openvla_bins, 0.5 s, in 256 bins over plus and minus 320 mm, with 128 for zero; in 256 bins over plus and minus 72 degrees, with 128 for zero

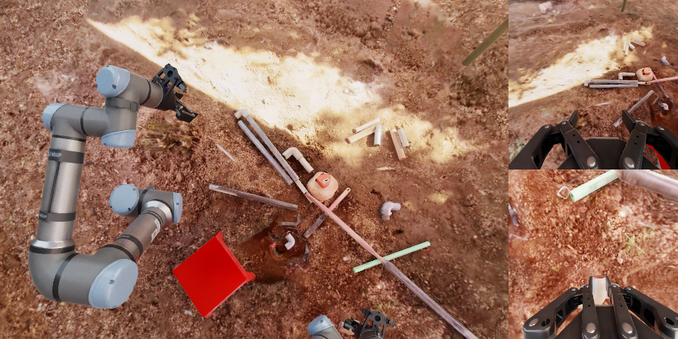R 391 590 1120, 7 15 99, 93 35 -11, 28. L -219 -212 976, 40 0 92, 59 76 -25, 88. Camera 1320, 0 -31 -95

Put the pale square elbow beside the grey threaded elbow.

143 79 126 132 128 130 0 128 128 128 128 128 128 255
